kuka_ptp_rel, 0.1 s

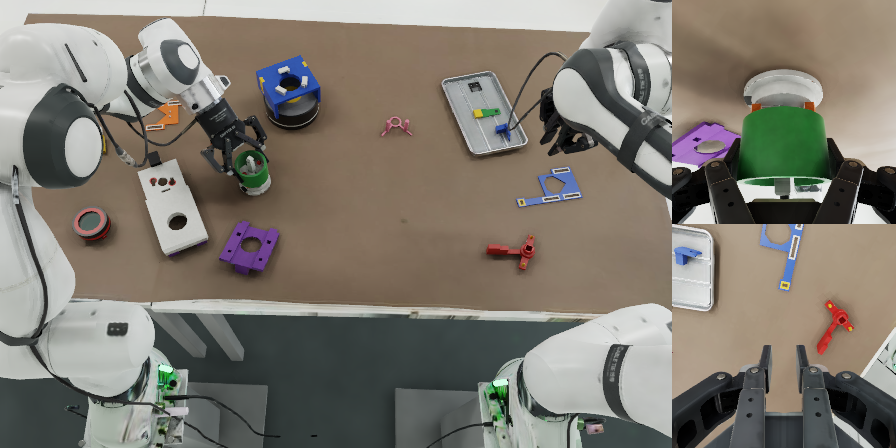R joints 21 -33 -16 -140 -9 108 77, 385 -385 246, 1 0 -100, -91 -41 -1, 24. L joints 1 17 -15 -120 -34 106 -37, 427 190 53, -49 -52 -70, 71 -70 2, 70. Camera -181 9 1031, 44 0 -90, 3 -100 2

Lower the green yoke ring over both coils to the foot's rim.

R: GRIP(24.0)
L: PTP_REL {A1 -0.07, A2 0.22, A3 0.01, A4 -0.12, A5 0.02, A6 0.44, A7 -0.35}
L: GRIP(29.3)
